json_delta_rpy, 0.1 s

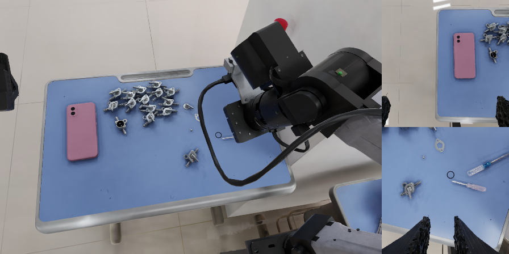R 246 -119 182, 34 6 -94, 24 -97 2, 24. L 278 279 309, 48 2 -88, 0 -100 -2, 94. Camera 32 56 634, 43 -16 -89, -18 -98 9

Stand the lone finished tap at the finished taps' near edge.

{"right": {"position": {"x": -5.8, "y": 11.6, "z": -22.4}, "rotation": {"roll": -0.3, "pitch": 0.6, "yaw": 3.1}, "grip": 0.26}}
